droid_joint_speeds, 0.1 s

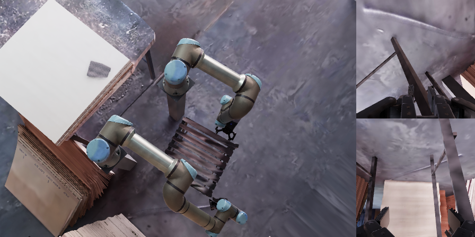R joints -71 19 79 -168 -155 112, -412 -305 -507, -15 90 -41, -99 -17 0, 88. L joints -81 10 26 -93 -91 -142, -642 53 -421, 54 11 -83, 37 86 35, 24. Camera -397 125 1797, 13 -14 -98, -73 -68 0

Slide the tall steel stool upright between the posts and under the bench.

[0.03, -0.01, -0.15, 0.19, -0.03, 0.04, 0.00, 0.00, 0.03, -0.04, 0.03, 0.00, 0.00, 0.79]
